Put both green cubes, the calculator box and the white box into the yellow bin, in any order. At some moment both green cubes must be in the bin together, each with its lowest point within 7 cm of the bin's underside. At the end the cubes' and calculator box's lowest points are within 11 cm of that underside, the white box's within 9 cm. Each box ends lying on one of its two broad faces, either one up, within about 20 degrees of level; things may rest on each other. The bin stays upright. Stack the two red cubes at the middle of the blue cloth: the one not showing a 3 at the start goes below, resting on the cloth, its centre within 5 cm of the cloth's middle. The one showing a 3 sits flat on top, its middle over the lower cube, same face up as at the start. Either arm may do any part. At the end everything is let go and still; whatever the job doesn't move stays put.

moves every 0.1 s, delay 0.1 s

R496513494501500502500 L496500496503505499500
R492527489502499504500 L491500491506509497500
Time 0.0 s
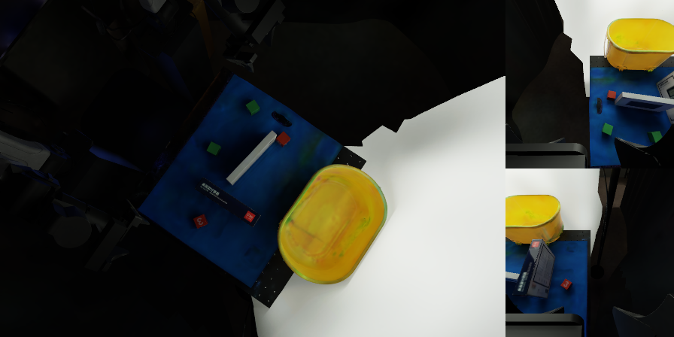C584 R433707237564565458444502417074 L502709341560568459444499417074

R488539484503499506500 L488501488508512496500
R486550485504497509500 L486501487510514496500
R487553486505496509500 L487501490511514495500
R489552486505495508500 L487502492512514495500
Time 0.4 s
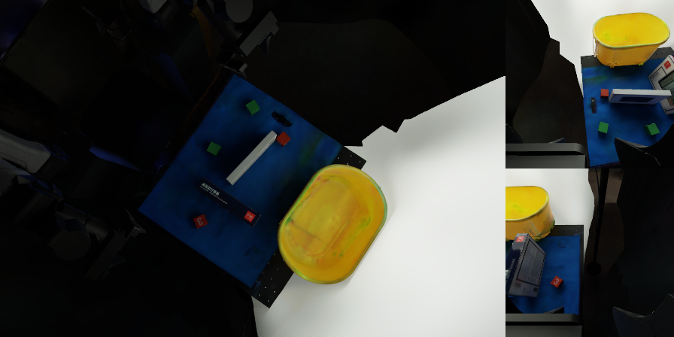C584 R429715231560568458442501418074 L498708336557568454434505425074

R489551486505495508500 L486504492513514496500
R489551486504495508500 L486506493513514496500
R489549487504495507500 L487506493513514496500
R493537493503495505500 L485508491515516496500
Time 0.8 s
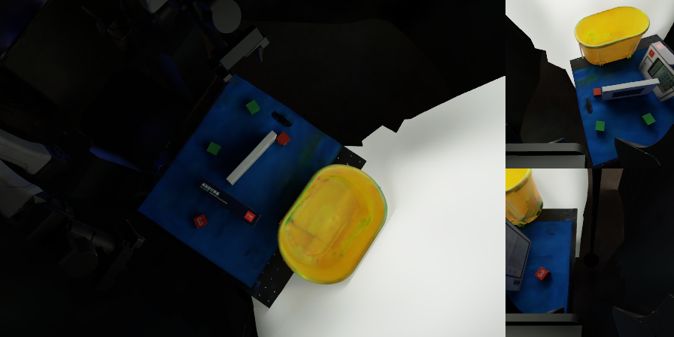C584 R425730225555575462443500418074 L493708331554568451423516438074

R496524498502496503500 L482508489517518495500
R500513502501496502500 L480508487518520494500
R500511503502497501500 L480508487519520493500
R499512504502497502500 L481508488519520493500
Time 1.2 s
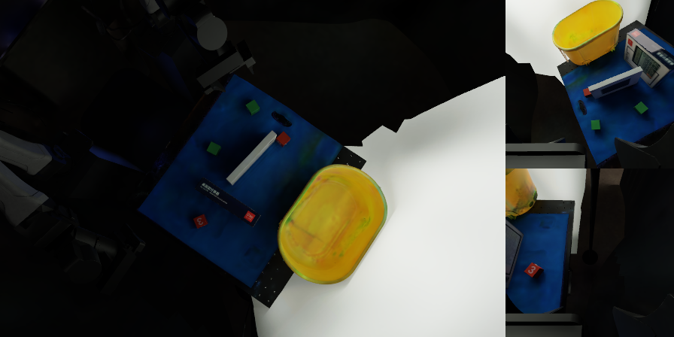C584 R424733223555575463445499417074 L487708325548571449414528458074

R498512504503498502500 L482508488519520493500
R498512504503498502500 L482508489519520493500
R498513504503498502500 L482508489519521492500
R497513504503498502500 L482509489520521492500
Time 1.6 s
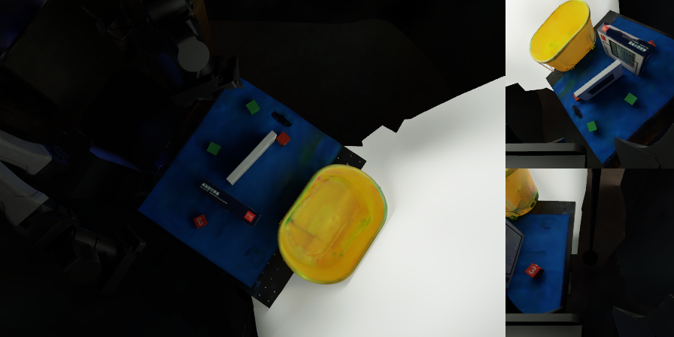C584 R424733223555575463445499416074 L481708319543575449410537479074

R497513504503498503500 L482509489520521492500
R497513504503498503500 L482508489519521492500
R497513504503499503500 L483508490519521491500
R497513504503499503500 L483508490519521491500
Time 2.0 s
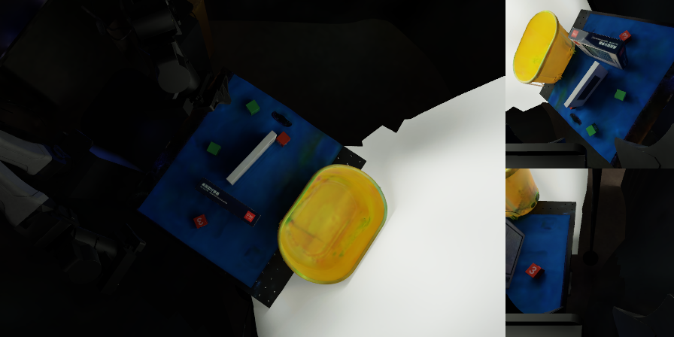C584 R425732223555575463445499416074 L474709313537579451411545506074

R497513504503499503500 L483508489519521491500
R497513504503499503500 L483508489519522491500
R497513504503499503500 L483508489519522491500
R497513504503499503500 L483508489519522491500
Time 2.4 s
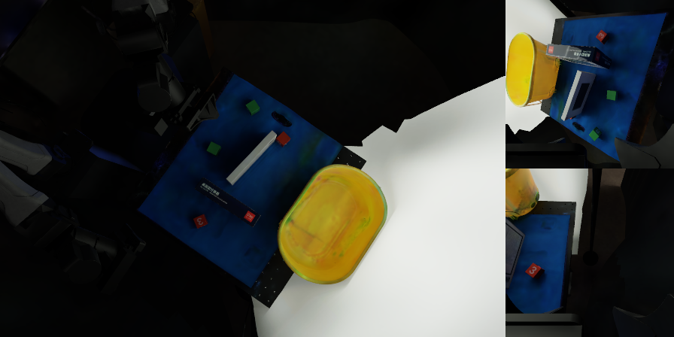C584 R425733223555575463445499416074 L468710307533583454419549532074

R497512504503499502500 L484508488519522490500
R497510504502499502500 L484509489519522490500
R498507503 L484509489520522490500
R499503502 L485510489520522490500
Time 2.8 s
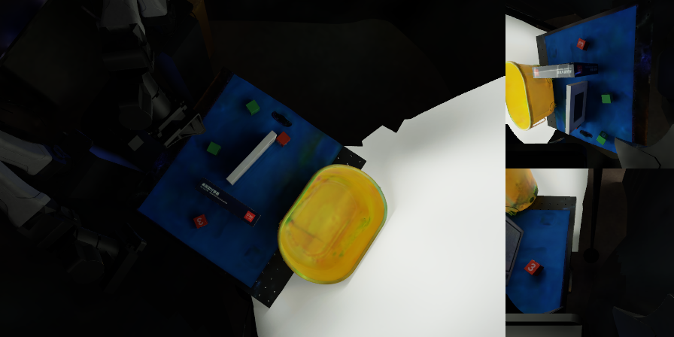C584 R424735224554576465446500416074 L462711301529586459433549555074

R499503501 L486509488519523490500
R499503501 L487510489519523490500
R499503501 L487510489519523490500
R499503501 L488511488519523490500
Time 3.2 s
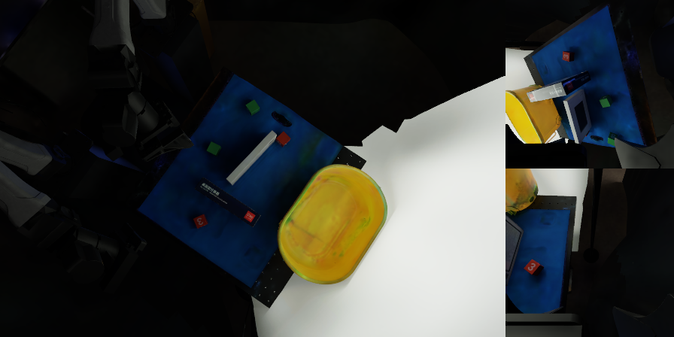C584 R424735224554576465446500416074 L456712295528589464452545575074

R499503502 L488512488519523490500
R499502501 L490513488519523489500
L491513488519524489500
L493514487519524489500
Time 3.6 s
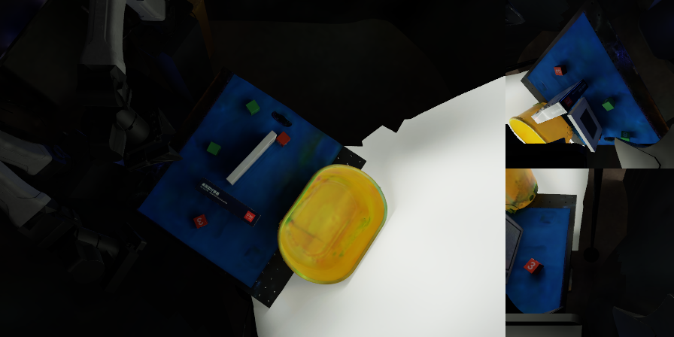C584 R424736224554577465446500416074 L452714289527591470473537589074

L495515487519524489500
L498517486520524489500
L499518486520525489500
L503521485520525489500
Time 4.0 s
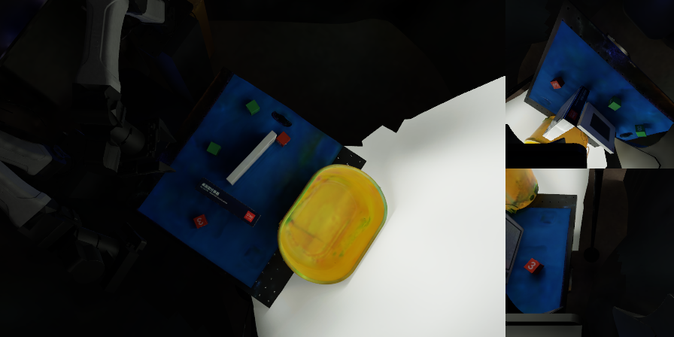C584 R424736225554577465446500416074 L450717283529593477497525597074

L506521486519524490500
L505518491515518492500
L508516493512514493500
L509514495510510495500
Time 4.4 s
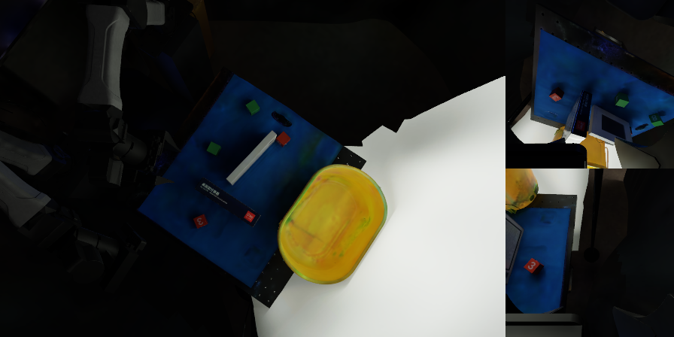C584 R424736224554577465446500416074 L450722278532593483518512598074

L510514495508508495500
L510515495508507496500
L510515496507506496500
L509515495506505496500
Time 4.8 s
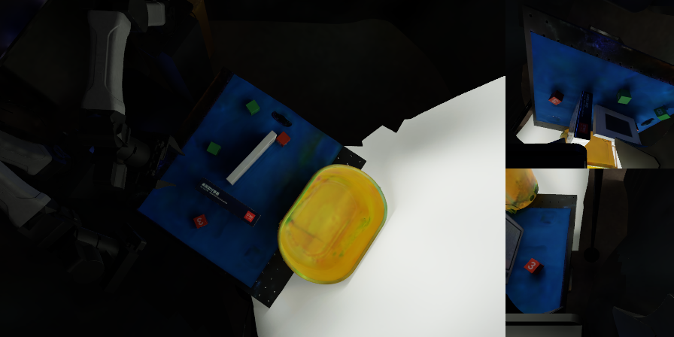C584 R424736224554577465446500416074 L452724276533593485526506596074

L509515494506505497500
L509515494506504497500
L508514496505503497500
L506510497504502498500
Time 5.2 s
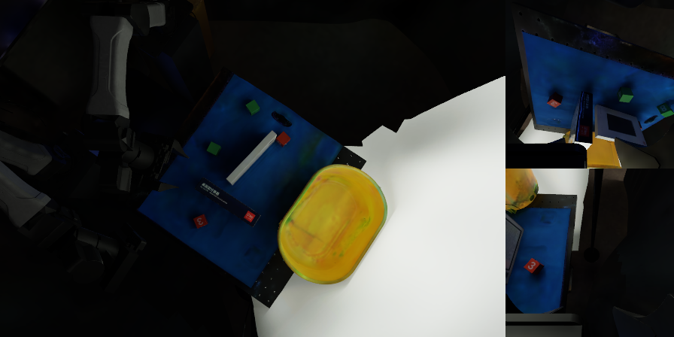C584 R424736224554577465446500416074 L454726275533593487530503595074

L504508499503502498500
L503508499503501498500
L503508499503501498500
L503508500503501498500
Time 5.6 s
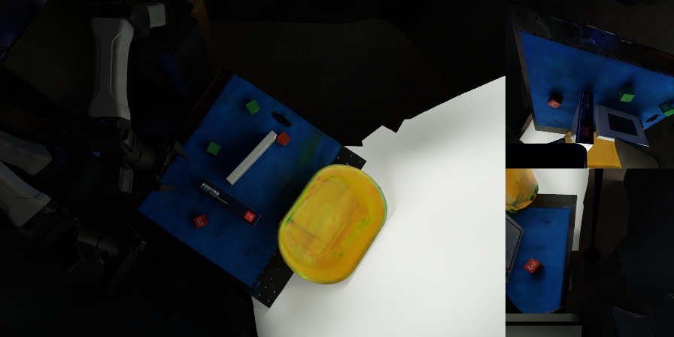C584 R424736224554577465446500416074 L454726275534593487531502595074

L503508500503501498500
L503508500503500498500
L503508500503500498500
L503508500503500498500
L503508500503500498500
L503508500503500498500
L503508500503500498500
L503508500
L502505500
L501502501
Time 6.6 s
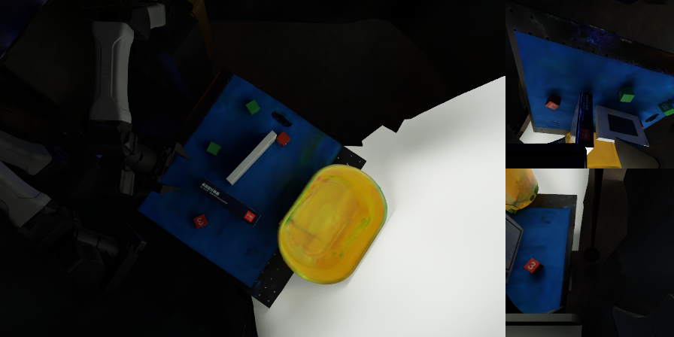C584 R424736224554577465446500416074 L454728274535593489531500595074

hold
hold
L508507497498501495500
L515514494496501489500
L522524490496501490500
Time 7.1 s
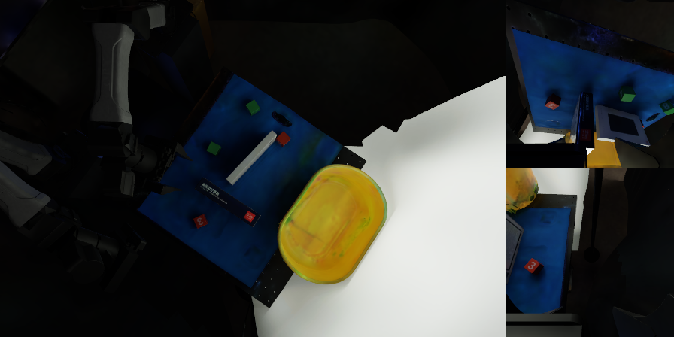C584 R424736224554577465446500416074 L455730274537592488532499595074

L527525485496501493500
L524515481494501496500
L526519479496501497494
L524527481499501499494
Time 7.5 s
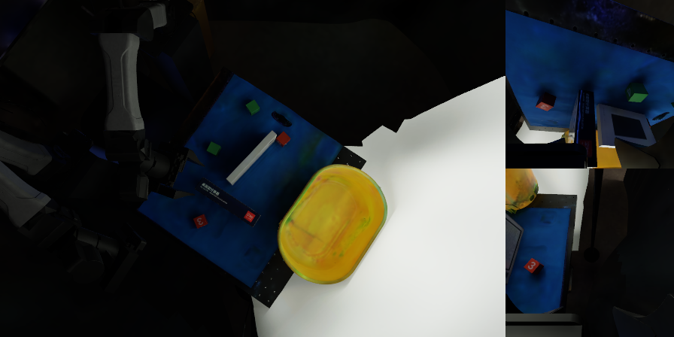C584 R424736224554577465446500416074 L463736271543589485531500595073

L520527484
L518520486
L510507488498502500460
L502498489497502500460
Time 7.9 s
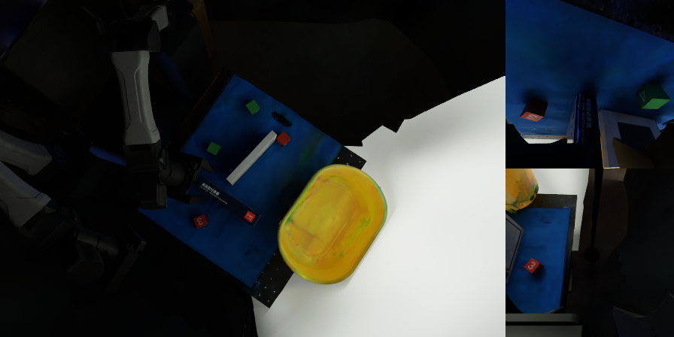C584 R424736224554577465446500416074 L470745268544589488531497595062

L498496492497502501460
L498498497499501501464
L499499498499501500469
L499499498499501500470
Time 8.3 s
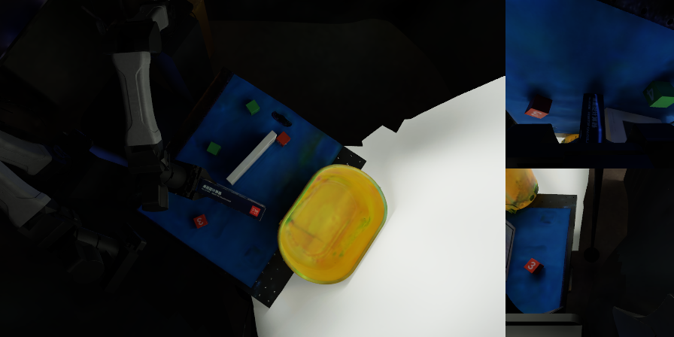C584 R424736224554577465446500416074 L470745266544588485532499595030

L498499498499501501471
L499499498499501501471
L498486498498500500490
L497473498497500500490
L497461498494499502490
L498452498491497503490
L499446497486493507490
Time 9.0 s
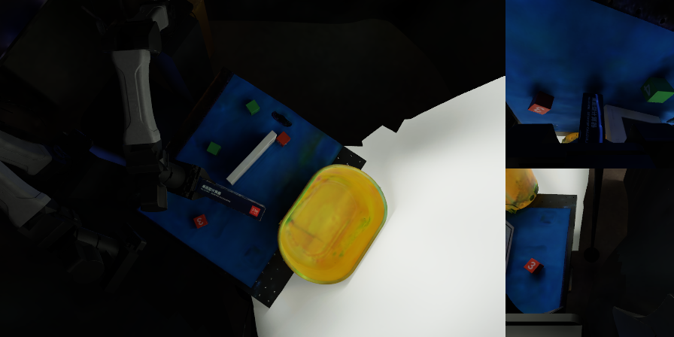C584 R424736224554577465446500416074 L470742265543589486532500595029

L499441497482490511490
L501436497479487514490
L503435499477485516490
L504436501477484517490
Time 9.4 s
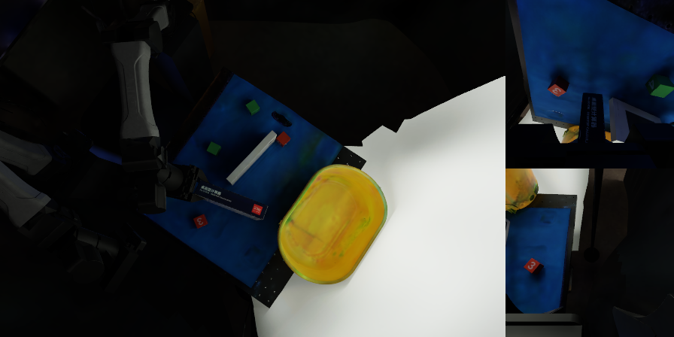C584 R424736224554577465446500416074 L470730262534591477522516596029

L503439502478484518490
L502443503479485518490
L502447503479485519490
L503458504481485520490
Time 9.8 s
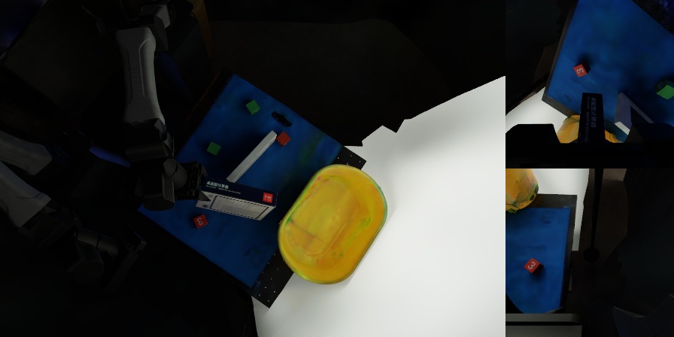C584 R424736224554577465446500416074 L472718261523591465502536593029

L503463505482485520490
L504465504483485520490
L504466502483485521490
L505466501482486521490
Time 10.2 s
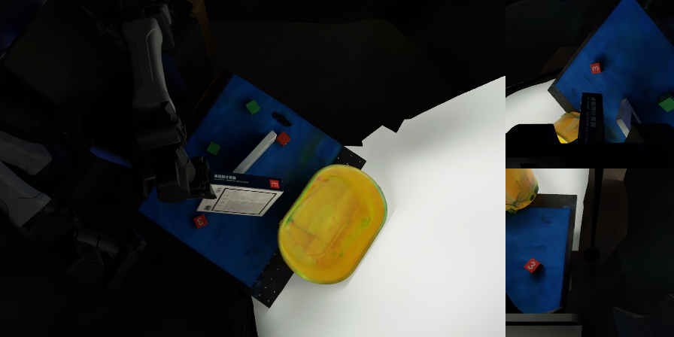C584 R424736224554577465446500416074 L475712262513589457481545587028

L506473500483486521490
L506481500485486522490
L506477498484486522490
L506471495482486521490
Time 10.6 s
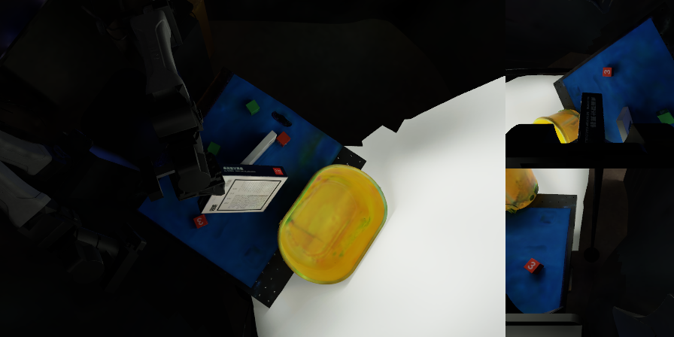C584 R424736224554577465446500416074 L478707264504585448458549576028

L507469494482486520490
L508471494482486521490
L508472493482486521490
L509472493482487521490
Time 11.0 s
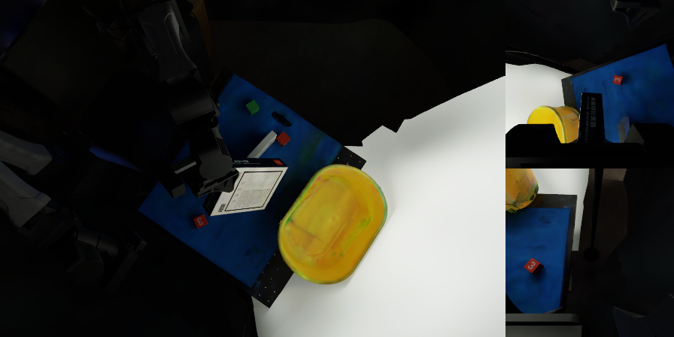C584 R424736224554577465446500416074 L483702265498578437434546559028

L509468492481487520490
L510464491480487520490
L510461490479487519490
L510459490478487519490
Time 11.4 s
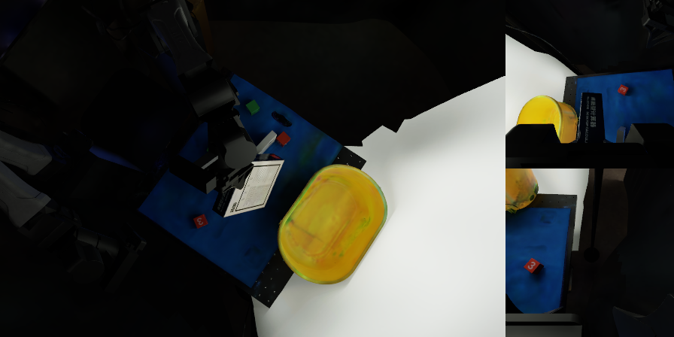C584 R424736224554577465446500416074 L488700266495572431418536544028

L511458490478487519490
L511456492479487519490
L510450494478487519490
L504452493480492512490
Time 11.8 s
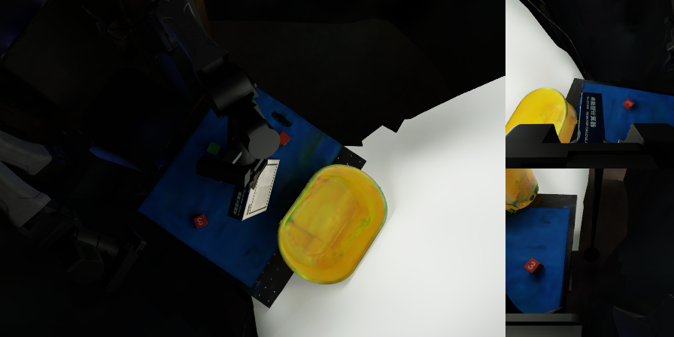C584 R424736224554577465446500416074 L494699265495563423406522525028

L498457493483497506490
L492461495487501502490
L489462497488502500490
L489461497489503498490
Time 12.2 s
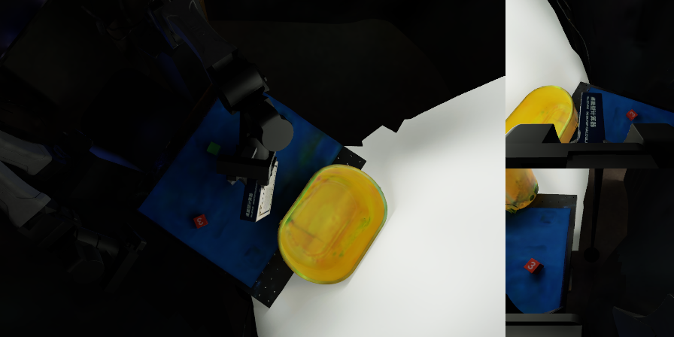C584 R424736224554577465446500416074 L498697264496558418402515515028

L490463498489503498490
L490463498489503497490
L490464498490503497490
L491464499490503497490
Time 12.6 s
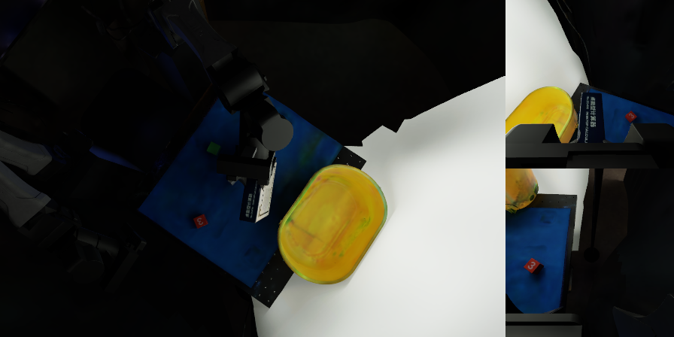C584 R424736224554577465446500416074 L498696263496557418402514514028

L490463499490503497490
L490463499490503497490
L490463499490503497490
L490464499490503497490
L490464499490503497490
L491465499490503497490
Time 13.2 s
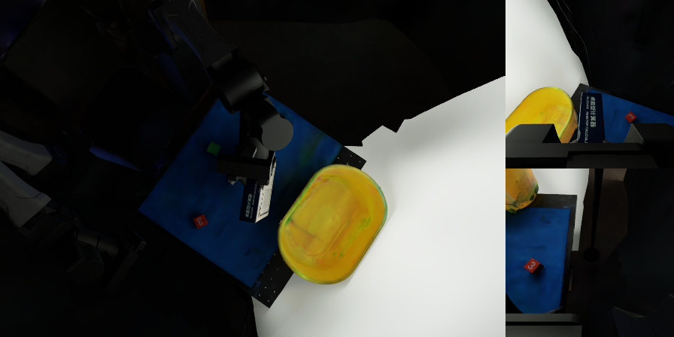C584 R424736224554577465446500416074 L498696263496557418402513514028

L492466499491503496490
L493468499491503496490
L493469499491503496490
L493472499492503497490
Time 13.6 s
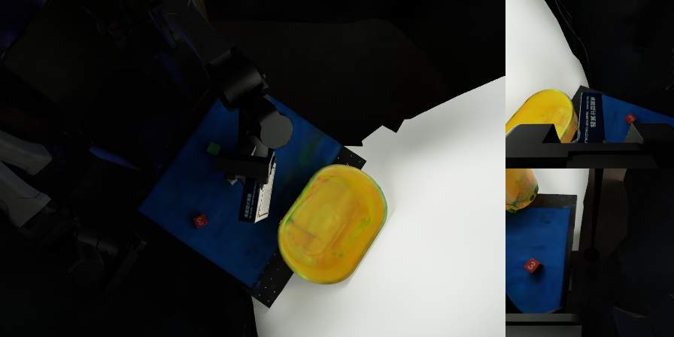C584 R424736224554577465446500416074 L497694263496555417402514514028

L493473500493502497490
L493473500493502497490
L493473500493502497490
L493473500493502497490
L493473500493502497490
L493473500493502497490
L500470500490498503490
L507468499487493509490
L516471498486489515490
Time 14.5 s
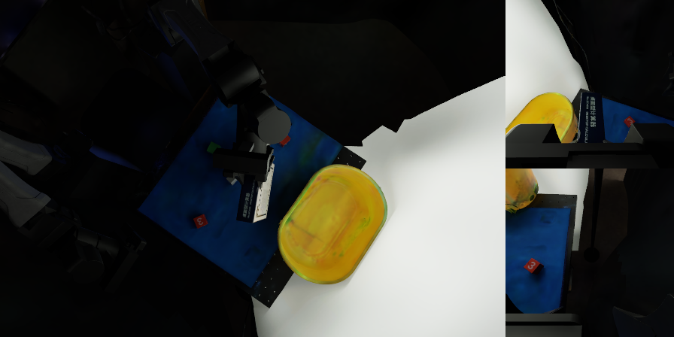C584 R424736224554577465446500416074 L496690263495552414402514513028

L523479497486487519490
L529490497488485522490
L531497496490484523490
L529498494490485524490
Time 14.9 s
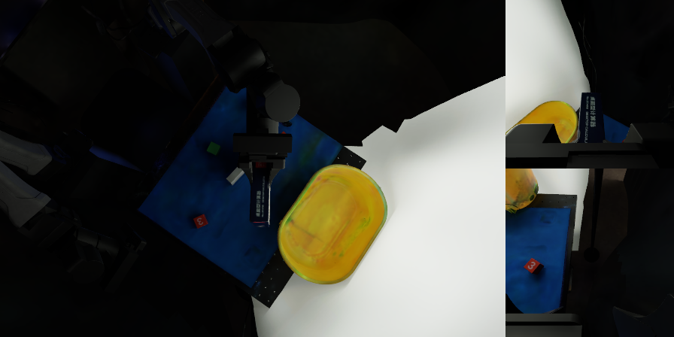C584 R424736224554577465446500416074 L502681263500538408400499499028

L527495493489485523490
L529498492488485523490
L532503492489485524490
L534504494489484525490
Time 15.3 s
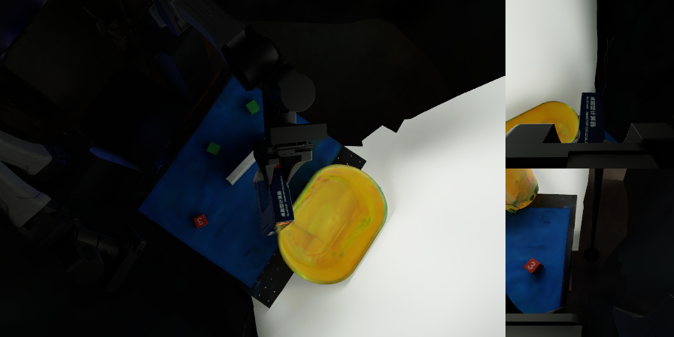C584 R424736224554577465446500416074 L509679262508529405404478485028

L536500494488484524490
L539506492488483523490
L541513491489482524490
L543522490490482526490
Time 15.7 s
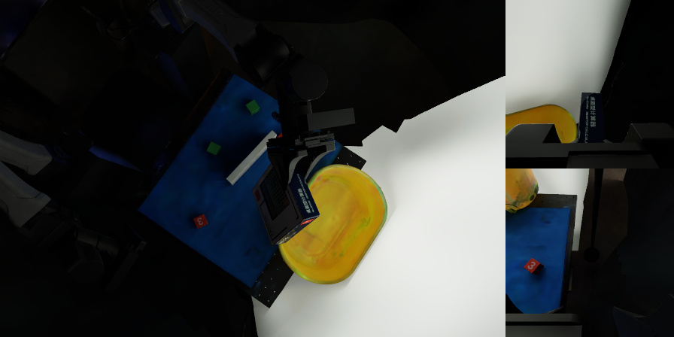C584 R424736224554577465446500416074 L517674262516519403413457477028

L545525490490481526490
L547530489490481527490
L549536488491481527490
L550543487492481528490
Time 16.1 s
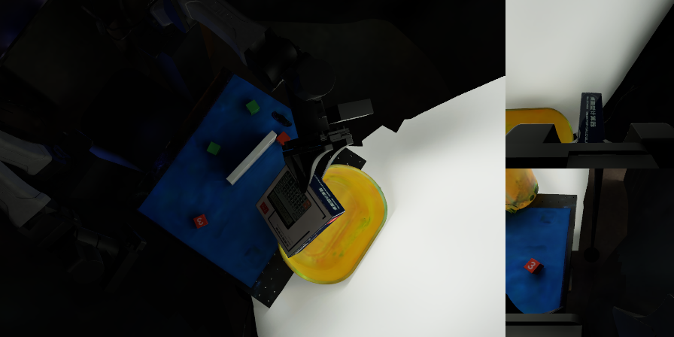C584 R424736224554577465446500416074 L525673261528512405427438471028

L551549487492481529490
L549552488493481528490
L545550489493483525490
L540545491494484521490
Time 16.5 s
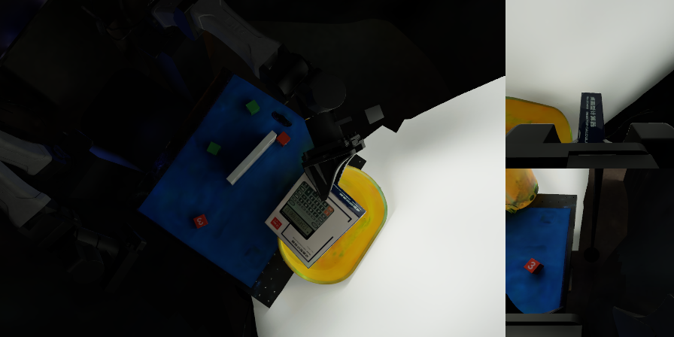C584 R424736224554577465446500416074 L535680258539513409448421467028

L535541493495486518490
L530538494496488515490
L527536495496490513490
L525536495497491511490
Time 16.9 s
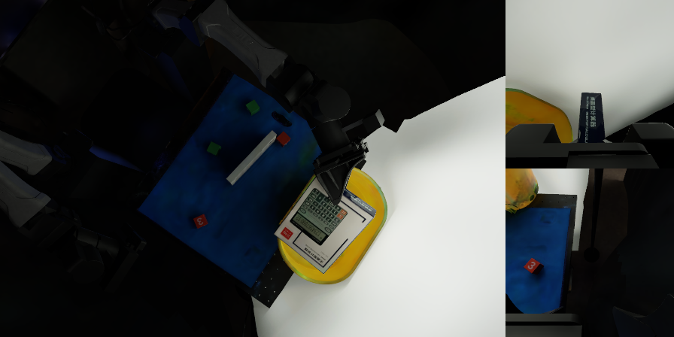C584 R424736224554577465446500416074 L541686256546515413464413466028

L524537496498492510490
L523539496499493510490
L523542496500493511490
L523543496500493511490
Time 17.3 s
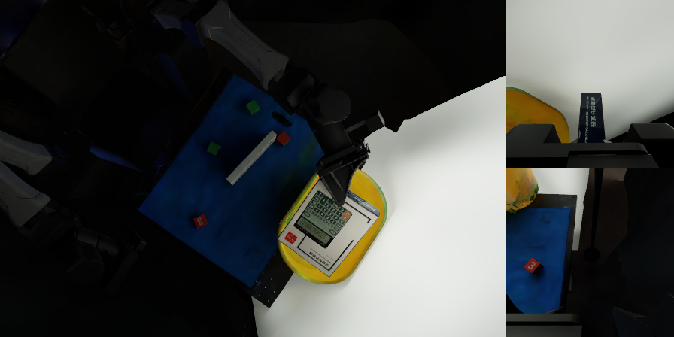C584 R424736224554577465446500416074 L542686255548514413468411468028

L522540497500493510490
L520534498500494507490
L518528499500495506490
L516526499500495505490
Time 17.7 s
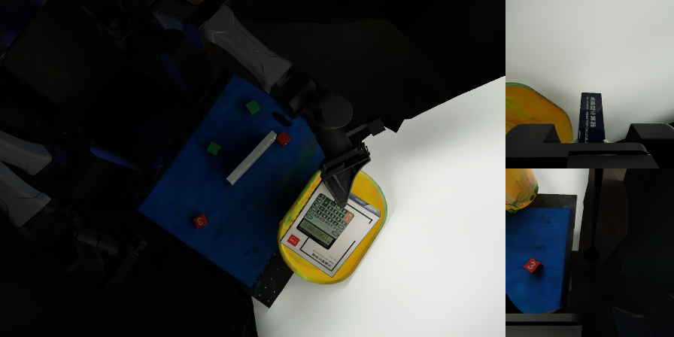C584 R424736224554577465446500416074 L544691255550516415473410467028

L516526499500495505490
L516527499501496504490
L515526499501496504490
L515526499501496504490
L515527499501496504490
L515527499501496504490
L515527499501496504490
L515527499501496504490
L515527499501496504490
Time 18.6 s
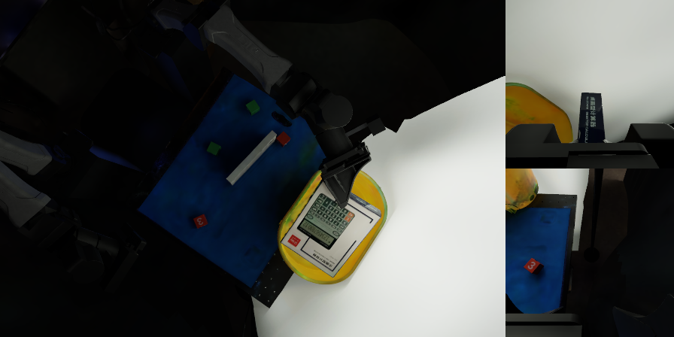C584 R424736224554577465446500416074 L544691255550516415474409467028

L514525499501497504490
L510521500501497504490
L506512501500498503490
L501502501
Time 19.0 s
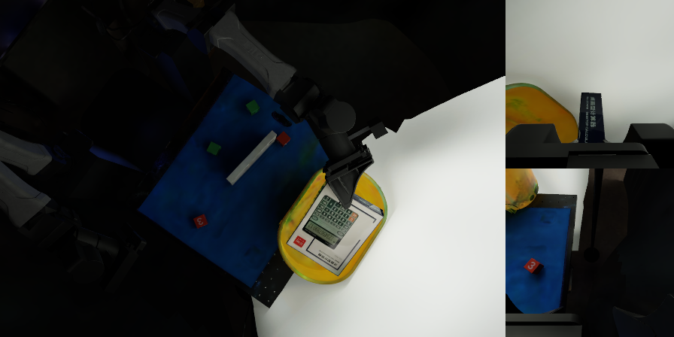C584 R424736224554577465446500416074 L548697254553519417478409465028

L499497500
L499497499
L498498500
L498498500
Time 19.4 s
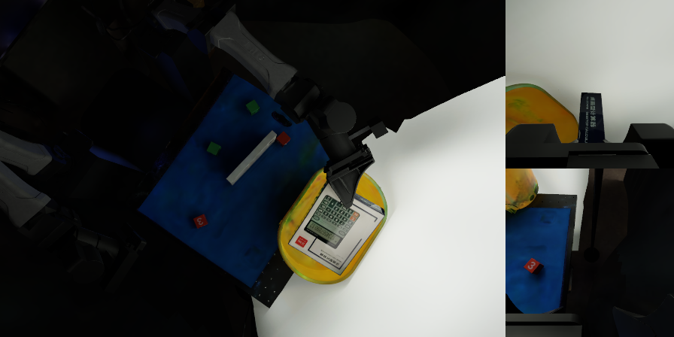C584 R424736224554577465446500416074 L548698255553519418479409465028

L498498500
L498498500
L498498500
L498498500
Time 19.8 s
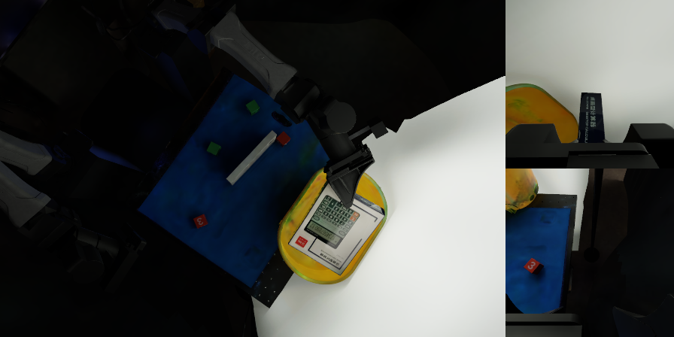C584 R424736224554577465446500416074 L548698255553519418479409465028

L498498500
L498496500
L498495500
L498494500
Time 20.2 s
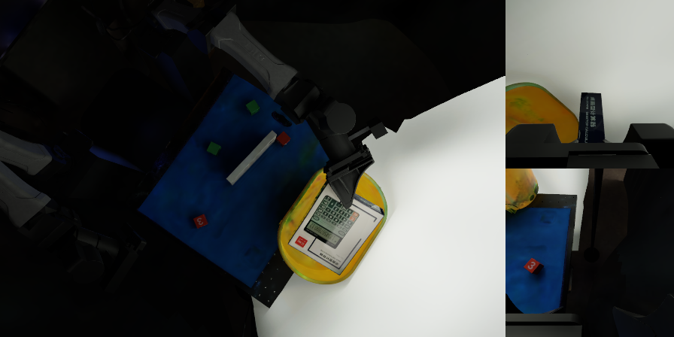C584 R424736224554577465446500416074 L548699255553520418480409465028

L499494500
R507499505506506501500 L504503504505501495490
R513498510511512501500 L509512508511501491490
R517496512514517502500 L508526503515502489490
R520493514515518502500 L506538497518501488490
R514492511512516501500 L503542493516501491490
